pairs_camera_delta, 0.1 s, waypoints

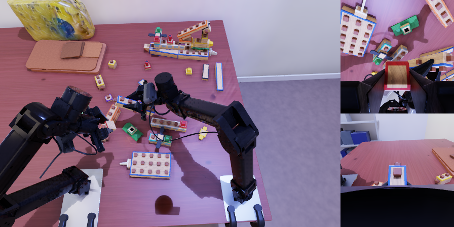R -171 -42 803, -97 13 20, -1 -87 50, 31. L -200 43 673, 37 14 92, -43 -85 30, 31. Camera 851, 0 -47 -88

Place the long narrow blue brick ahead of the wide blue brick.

R: position x=+9 y=+33 z=-35 rotation rx=+4.2 ry=-14.1 rz=-7.4 grip=-31 | L: position x=+8 y=-5 z=+10 rotation rx=+1.8 ry=-0.7 rz=-0.6 grip=-31
